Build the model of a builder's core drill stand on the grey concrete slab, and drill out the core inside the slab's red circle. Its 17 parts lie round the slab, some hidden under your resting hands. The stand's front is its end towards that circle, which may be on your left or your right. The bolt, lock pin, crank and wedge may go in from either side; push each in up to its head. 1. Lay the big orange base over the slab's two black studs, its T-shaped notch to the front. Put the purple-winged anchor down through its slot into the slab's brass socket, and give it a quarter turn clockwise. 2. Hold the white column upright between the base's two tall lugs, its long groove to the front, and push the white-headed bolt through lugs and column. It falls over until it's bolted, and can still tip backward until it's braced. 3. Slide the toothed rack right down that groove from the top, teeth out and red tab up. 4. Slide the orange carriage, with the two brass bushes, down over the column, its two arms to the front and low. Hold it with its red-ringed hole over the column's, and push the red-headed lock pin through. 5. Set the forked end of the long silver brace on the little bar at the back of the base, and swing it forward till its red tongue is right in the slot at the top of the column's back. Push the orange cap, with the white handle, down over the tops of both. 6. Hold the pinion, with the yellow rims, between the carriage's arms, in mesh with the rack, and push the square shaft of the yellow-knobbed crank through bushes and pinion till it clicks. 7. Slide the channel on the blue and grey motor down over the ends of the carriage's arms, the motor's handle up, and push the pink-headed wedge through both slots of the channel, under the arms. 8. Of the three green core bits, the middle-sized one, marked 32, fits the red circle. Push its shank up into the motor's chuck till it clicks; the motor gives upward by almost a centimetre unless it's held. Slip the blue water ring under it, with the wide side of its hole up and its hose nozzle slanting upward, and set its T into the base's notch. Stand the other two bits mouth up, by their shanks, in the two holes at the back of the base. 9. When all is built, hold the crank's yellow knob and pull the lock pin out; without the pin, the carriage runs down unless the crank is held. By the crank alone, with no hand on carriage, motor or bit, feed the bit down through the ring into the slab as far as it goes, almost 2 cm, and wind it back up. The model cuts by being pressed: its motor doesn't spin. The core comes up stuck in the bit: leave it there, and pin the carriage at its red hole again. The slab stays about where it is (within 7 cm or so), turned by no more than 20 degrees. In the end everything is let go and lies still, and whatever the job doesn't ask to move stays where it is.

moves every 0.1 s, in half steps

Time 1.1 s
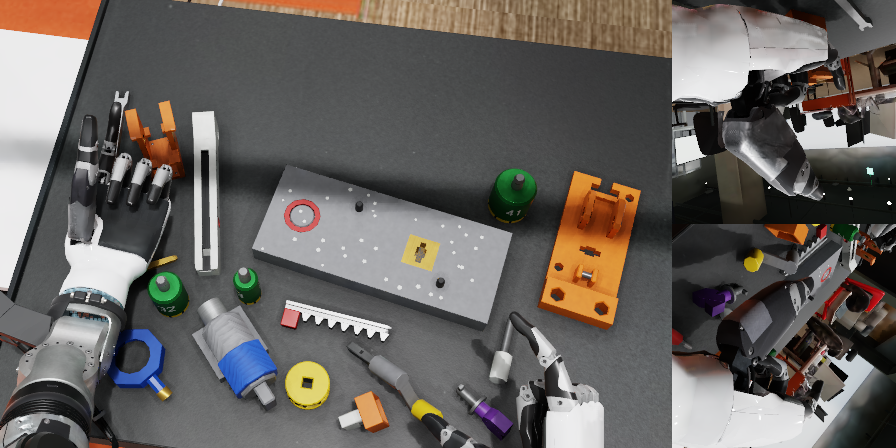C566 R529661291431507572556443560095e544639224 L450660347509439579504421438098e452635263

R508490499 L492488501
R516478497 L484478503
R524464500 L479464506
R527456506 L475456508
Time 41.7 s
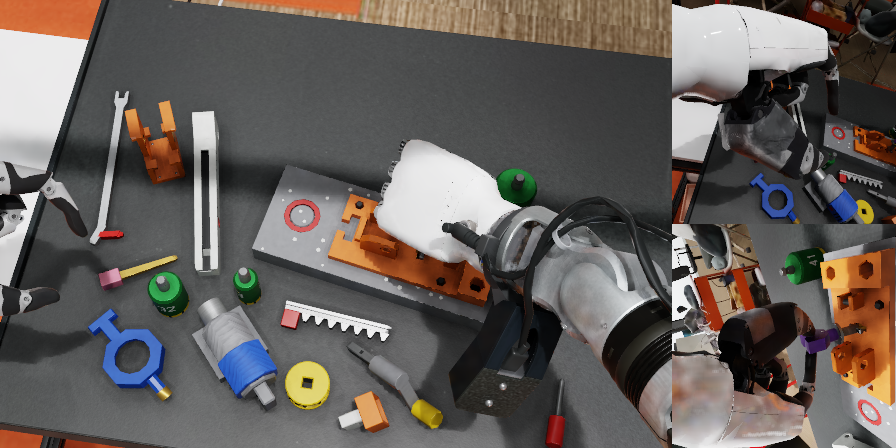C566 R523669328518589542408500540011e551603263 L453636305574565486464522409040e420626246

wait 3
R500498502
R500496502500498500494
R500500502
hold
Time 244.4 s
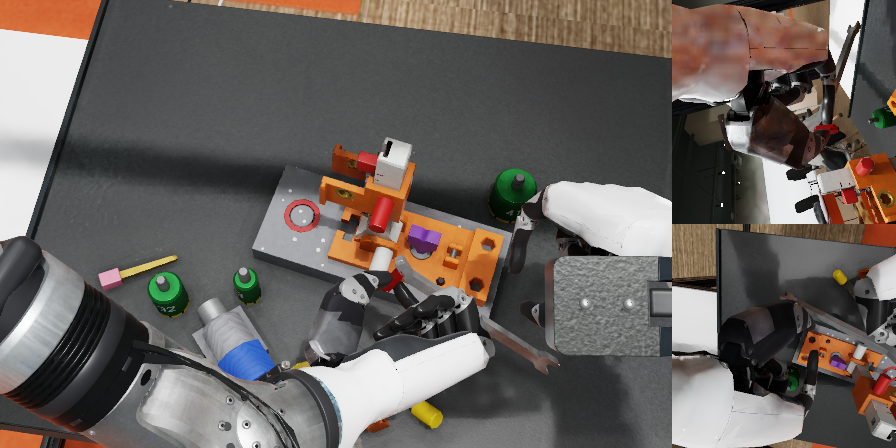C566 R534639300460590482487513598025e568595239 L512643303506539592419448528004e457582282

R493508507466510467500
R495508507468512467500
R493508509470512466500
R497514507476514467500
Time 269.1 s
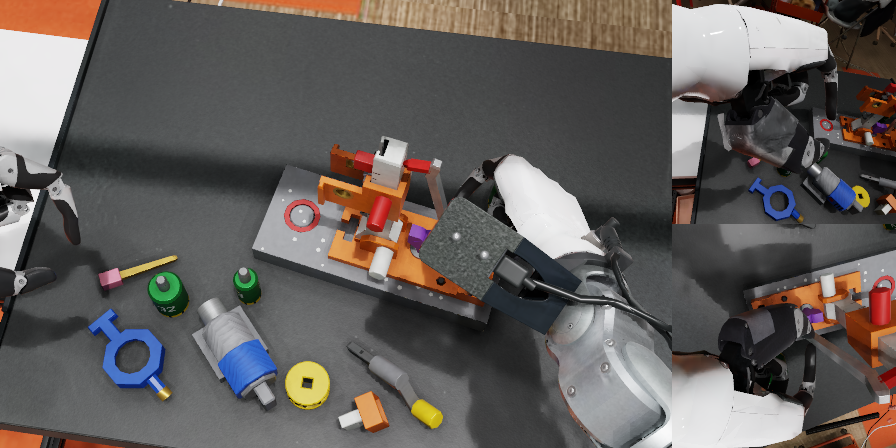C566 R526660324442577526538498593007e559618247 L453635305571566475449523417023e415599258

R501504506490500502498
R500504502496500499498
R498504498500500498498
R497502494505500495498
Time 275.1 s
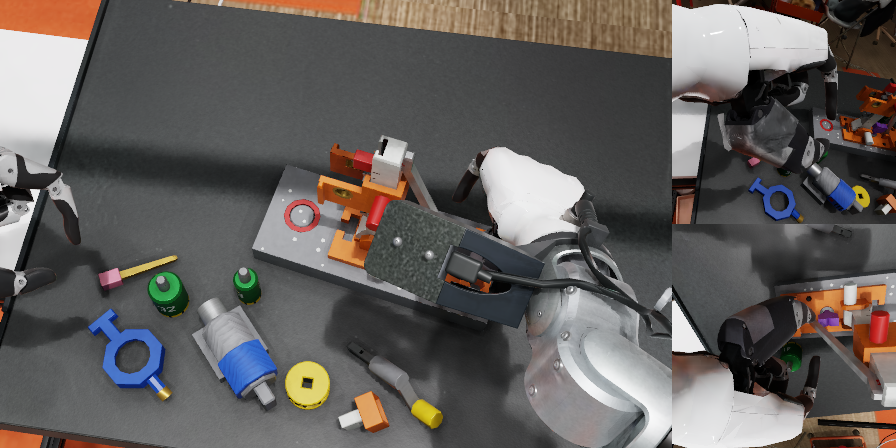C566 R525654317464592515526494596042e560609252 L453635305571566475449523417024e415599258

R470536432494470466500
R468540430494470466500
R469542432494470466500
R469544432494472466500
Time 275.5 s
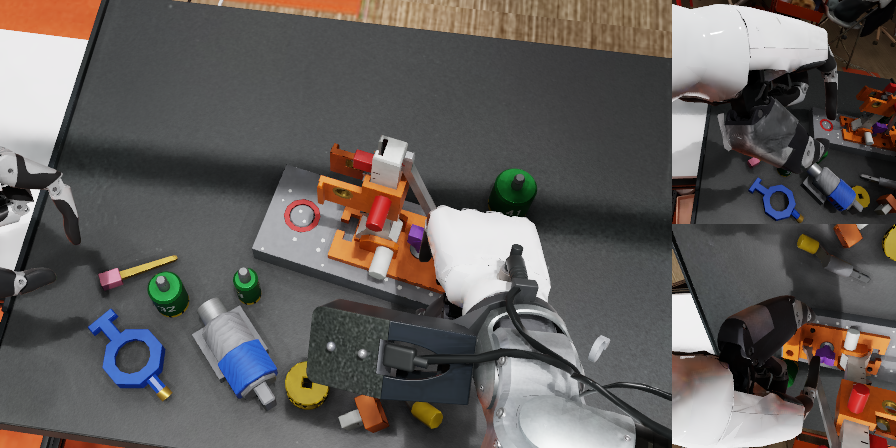C566 R519659306479597507507494600042e559608254 L453635305571566475449523417024e415599258

R468548430496472466500
R468548428496472466500
R482534450498482476500
R489534455498484478500
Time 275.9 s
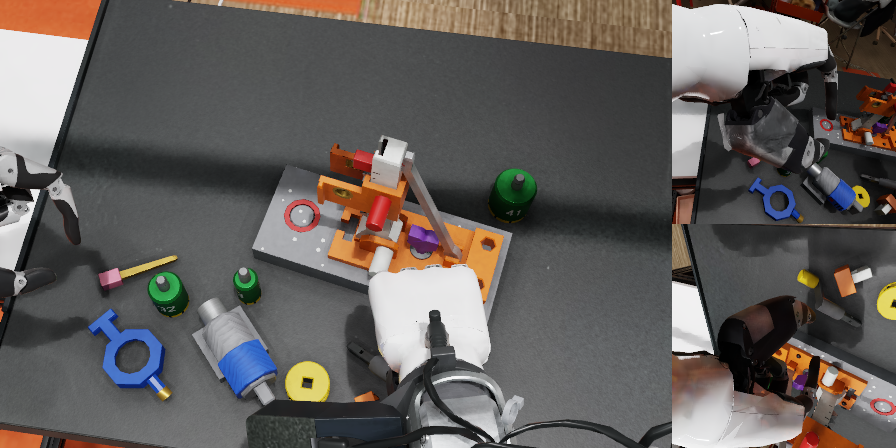C566 R513664297494600504491495599042e554609259 L453635305571566475449523417024e415599258

R491536459499482482500
R493528469498486486500
R501516484499492492500
R501506494
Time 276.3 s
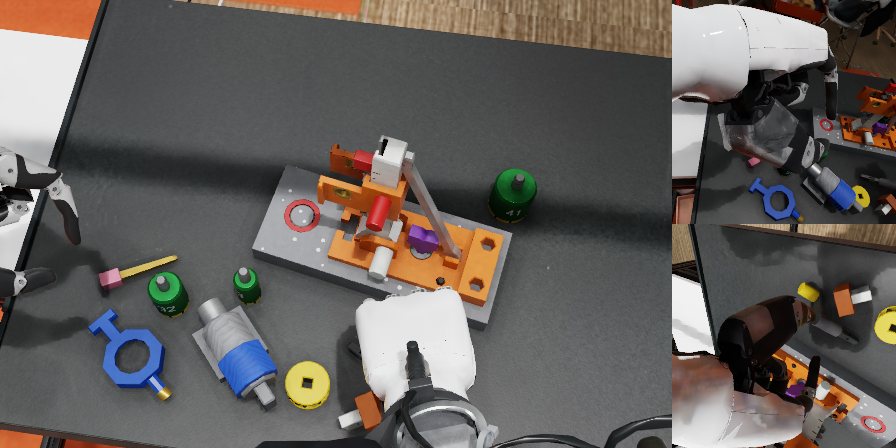C566 R512667293499600504484496599042e552610260 L453635305571566475449523417024e415599258

R499506494
R499506494
R499506494
R499506494
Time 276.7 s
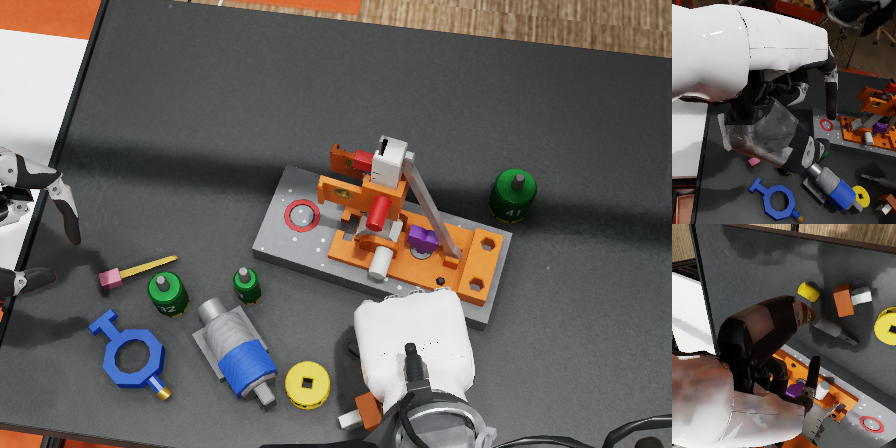C566 R512668293500600504483496599042e551611260 L453635305571566475449523417024e415599258

R499504496
R500504498
R500502498
hold
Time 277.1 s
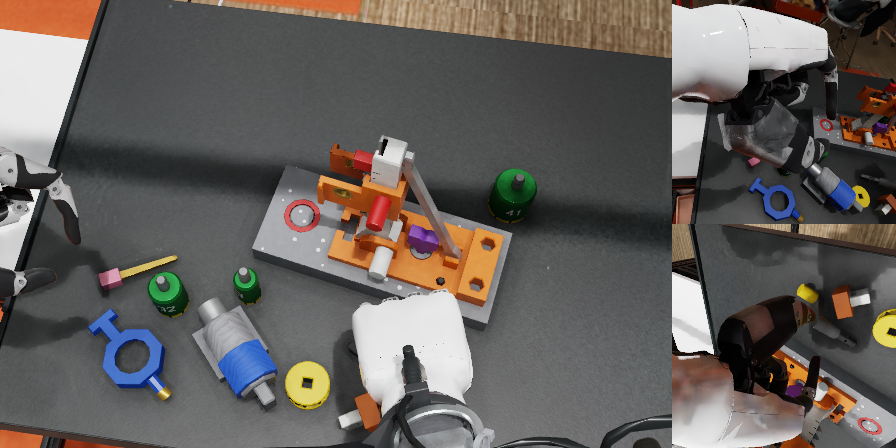C566 R512668292500600503483497598042e551611260 L453635305571566475449523417024e415599258

hold
hold
R496510490500496498500
R493520483499490494500
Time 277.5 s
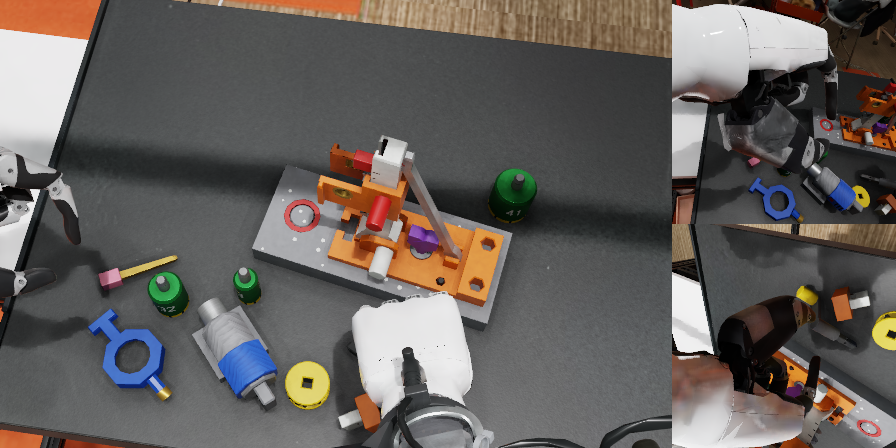C566 R511669291501600503481497598042e551611260 L453635305571566475449523417024e415599258

R491526481499488492500
R492514487503496491500
R494512489505502491500e486558476
R492510489504504489500e483566470
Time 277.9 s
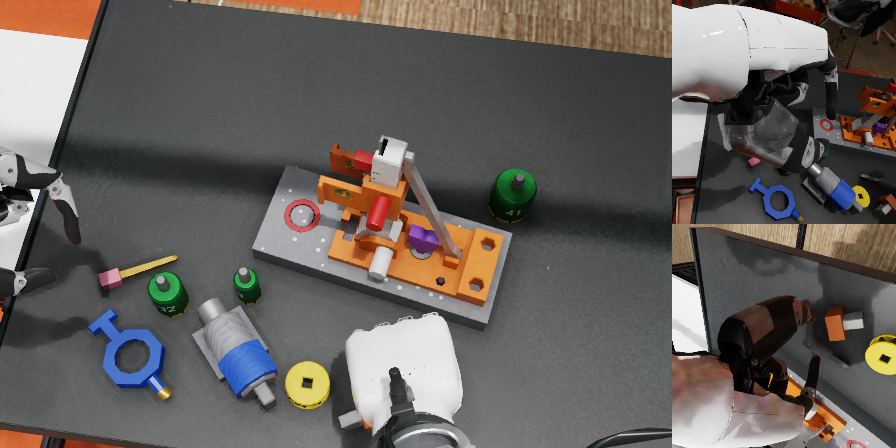C566 R511674288505600499480502598042e550616259 L453635305571566475449523417024e415599258

R493500497513502490500
R494498503513498492500
R499506504508498497500
R500514500e505526471
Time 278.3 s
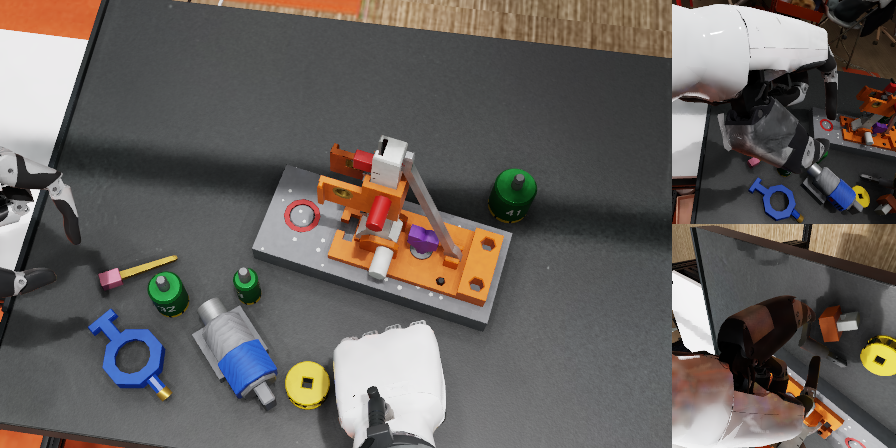C566 R510675287509600504480498598042e547623256 L453635305571566475449523417024e415599258

R498516500e507528468
R497504507
R495498509
R497496507
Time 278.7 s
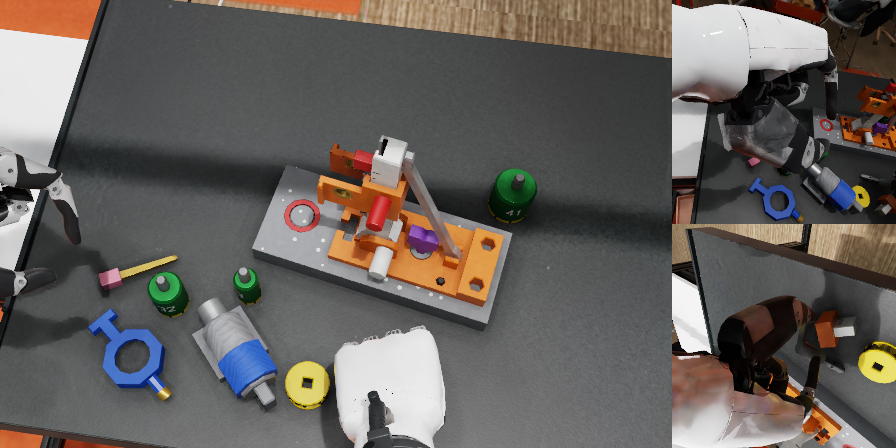C566 R510676287509600504480498598042e548625252 L453635305571566475449523417024e415599258

R496496503
R496498501
R496500499
R496500499
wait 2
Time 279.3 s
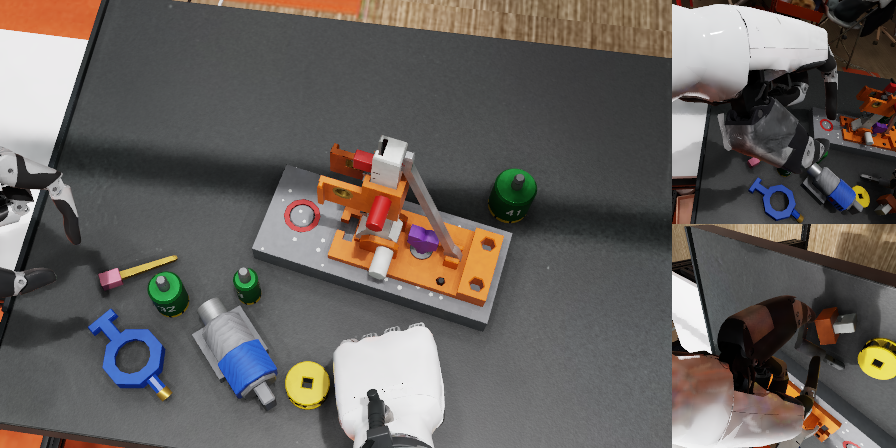C566 R510676288509600505479497598042e548626252 L453635305571566475449523417024e415599258

hold
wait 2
R498514498498500500500
R497526496
R500532498
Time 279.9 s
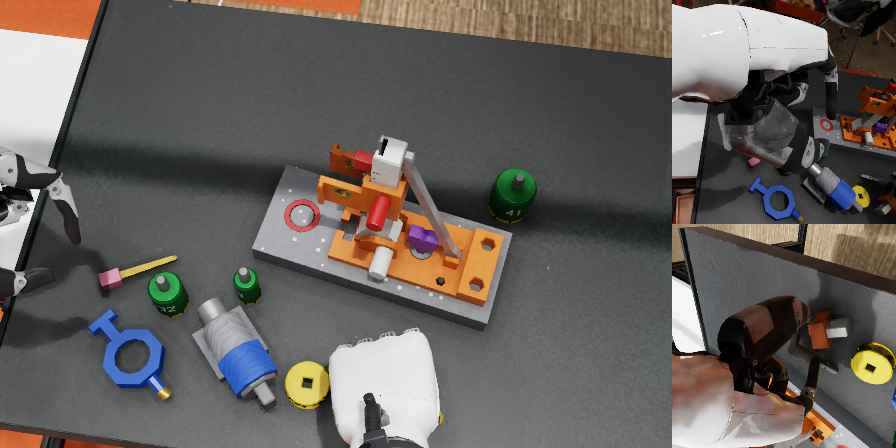C566 R509679287508600504479498598042e548627251 L453635305571566475449523417024e415599258

R502530502
R501520504e498520474
R502514502e500518476
R501504506
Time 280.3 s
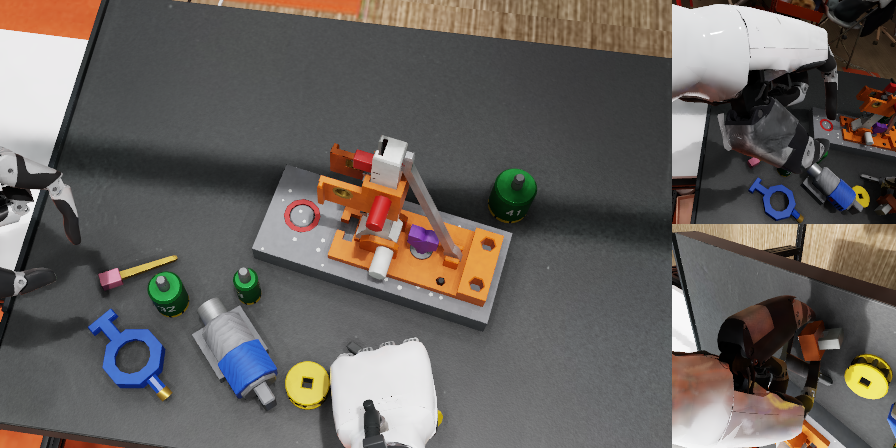C566 R509683287508600502480499598042e548630247 L453635305571566475449523417024e415599258

R501498508
R501500504500500500486
R500502502500500500486
R500504500500500500461
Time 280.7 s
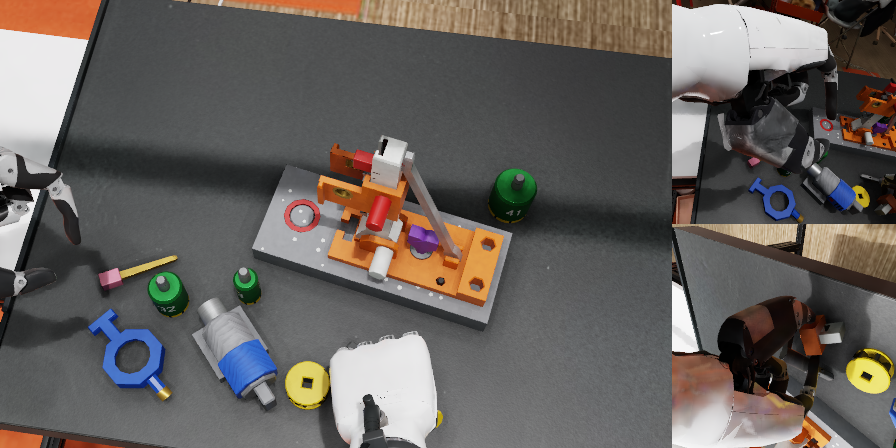C566 R509682288508600504479498598033e548630247 L453635305571566475449523417024e415599258

R502504498498500498467
R504504497498500498477
R503504495498500498477
R501504496498500500477
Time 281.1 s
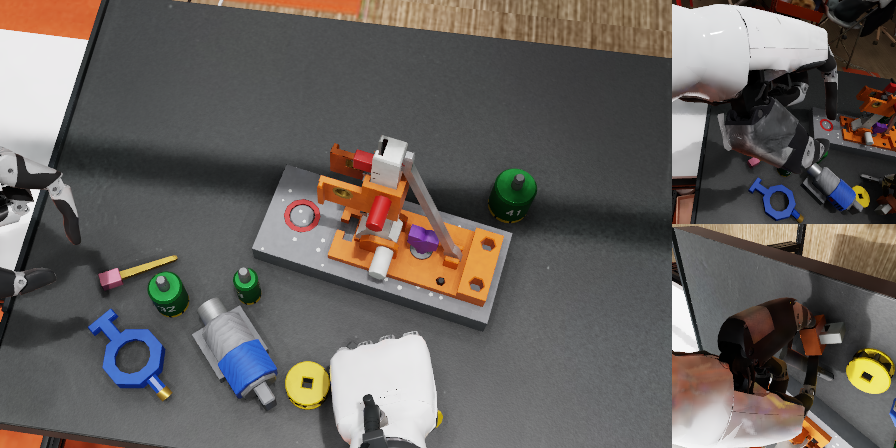C566 R509682288508600504479498598029e548630247 L453635305571566475449523417024e415599258

R499486496
R501470496
R500454498
R500448502e507490507
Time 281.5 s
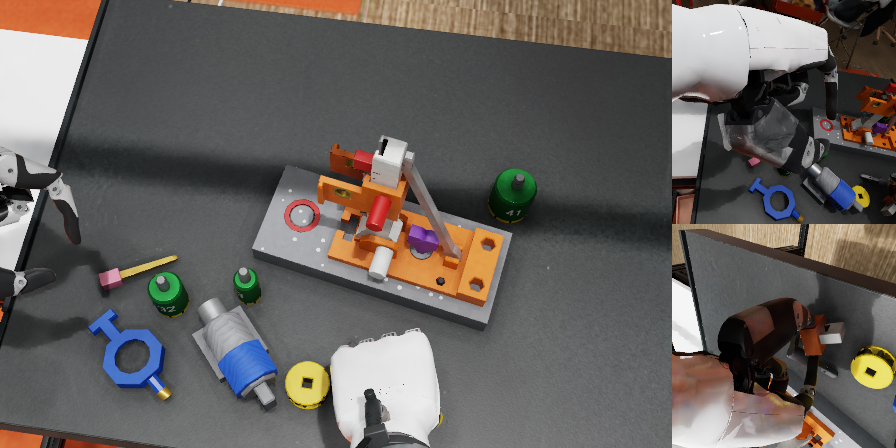C566 R509678287508600501479501598029e548628249 L453635305571566475449523417024e415599258

R500448502e507494503
R501444506
R500458510506500499490
R499476508
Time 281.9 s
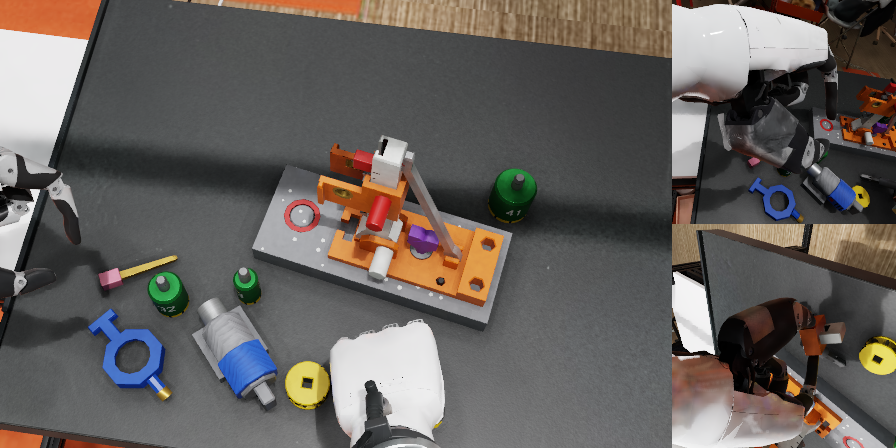C566 R509672286509600501479501598029e549627250 L453635305571566475449523417024e415599258

R501490506
R501492508
R499492508
R499492508
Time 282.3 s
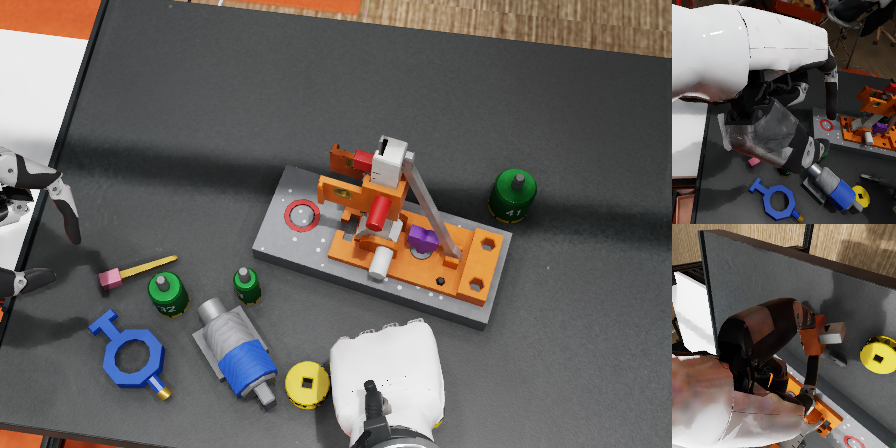C566 R509671287509600501479500598029e549627250 L453635305571566475449523417024e415599258

R501494506
R501496504
hold
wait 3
R500484514504506512490 L499494504502494488500
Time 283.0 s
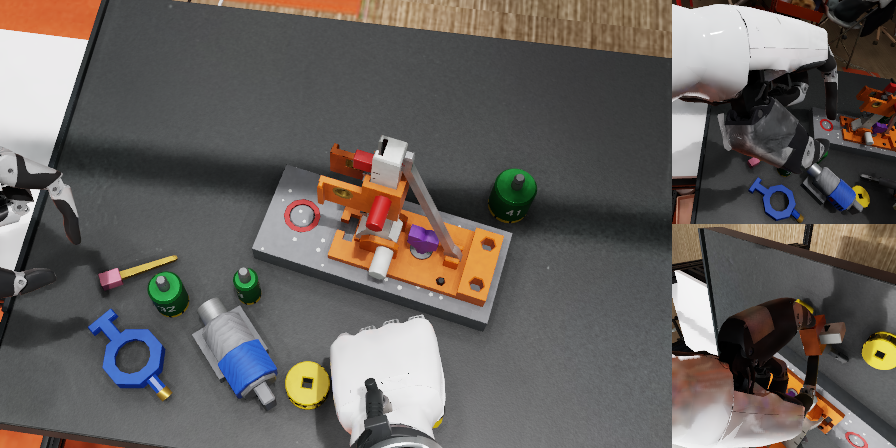C566 R509670288508600503479499598029e550626250 L453636305571565475449523417024e415599258

R501468528506510523490 L498490511504488477500
R502460534502516536490 L498488512505482467500
R499460531499516541490 L502488510504480463500
R499460529497514545490 L501490506502480461500
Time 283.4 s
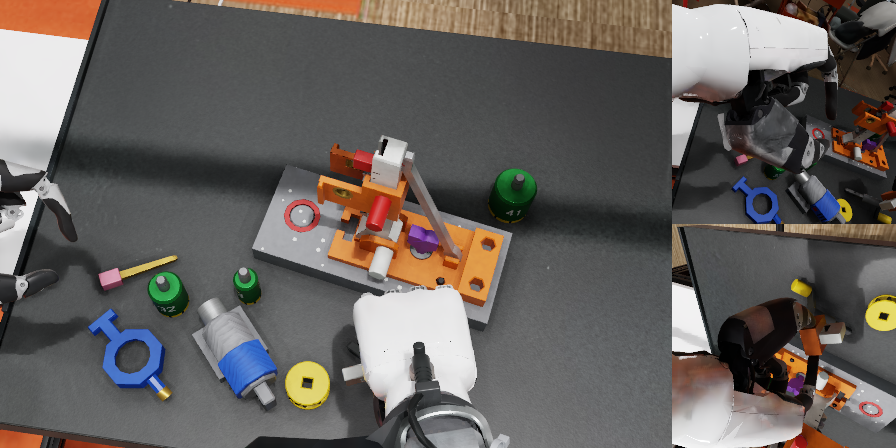C566 R510664294489599506489493599029e554625247 L453636306584552482463530412024e415604257

R499458531500512547490 L503490506502482461500
R499456533500512547490 L503490504502482461500
R498452535502512548490 L500492502502480463500
R500452535504510548490 L498494500500480465500
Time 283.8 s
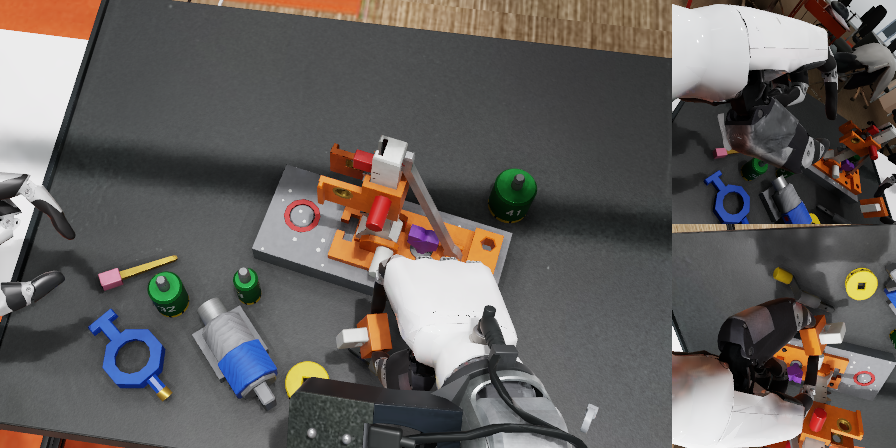C566 R510657299464593508500491600029e556626241 L453636306595532492481535408024e415610255

R504454534504510546490 L502494500500480464500
R504454534504510546490 L502494498500480464500
R501454532502510548490 L501496496500480464500
R503456530502508548490 L502496498502486477500
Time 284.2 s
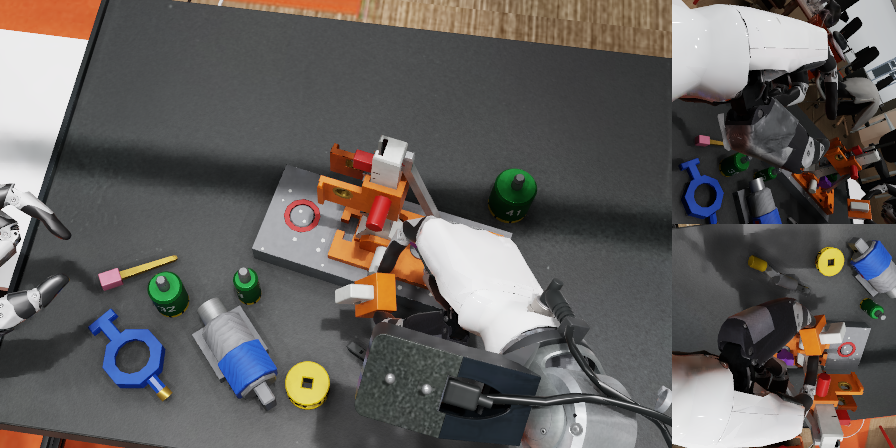C566 R511650305441580513510491599029e556629236 L453636305599512504500536407024e416615252

R505456528502508548490 L502496500502494489500
R505458528502506548490 L502498498
R504458526500506549490 L505504493e498508488
R505460528500506551490 L503502495e498508486
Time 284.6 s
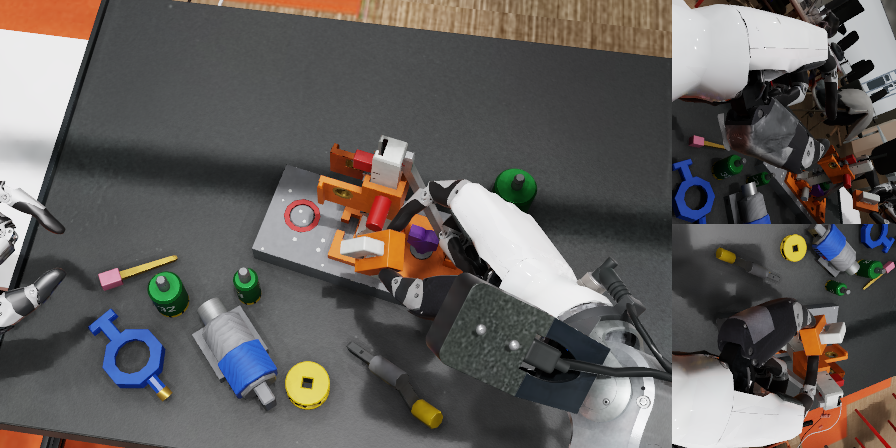C566 R512643310423561519518493598029e553632235 L452635306599508507504537407024e416616252

R504460526500506551490 L506500497
R504462526500506551490 L506500497
R504462526502506548490 L503504495
R503460528502504550490 L501504496
